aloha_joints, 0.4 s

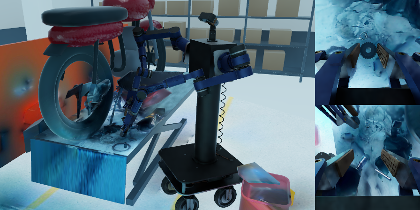R joints -22 50 -102 -127 -44 -130, 480 -166 118, 33 28 -90, 64 -77 0, 57. L joints 13 137 28 -113 44 25, 553 -43 52, 31 -33 -89, -74 -67 -1, 37. Camera 939 1675 891, -32 -88 -34, -94 34 0
[0.221, 2.400, 0.492, -1.964, 0.762, 0.432, 0.49, -0.377, 0.868, -1.784, -2.220, -0.768, -2.263, 0.76]

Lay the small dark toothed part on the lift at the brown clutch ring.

[0.205, 2.403, 0.496, -1.950, 0.788, 0.415, 0.00, -0.377, 0.868, -1.784, -2.220, -0.768, -2.263, 0.79]
